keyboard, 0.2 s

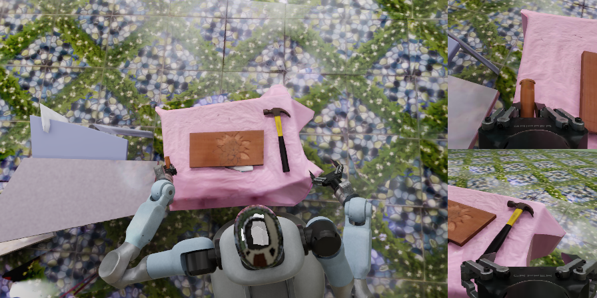R 255 1705 362, -38 57 73, 89 0 46, 104. L -442 1813 395, -14 82 55, 97 -1 25, 23. Camera 1853, -9 96 25, 100 10 0

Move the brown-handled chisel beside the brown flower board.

L> r11 x23
